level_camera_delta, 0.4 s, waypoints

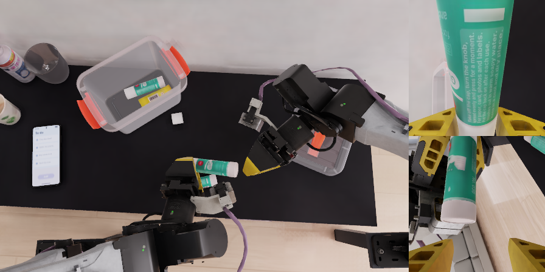R 95 589 73, -73 34 -60, 33 93 12, 46. L -27 612 83, 17 46 87, 22 84 -49, 27. Camera 771, 0 97 23, 100 0 0

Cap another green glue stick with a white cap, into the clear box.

R494526505549492519501 L401484589442481501473
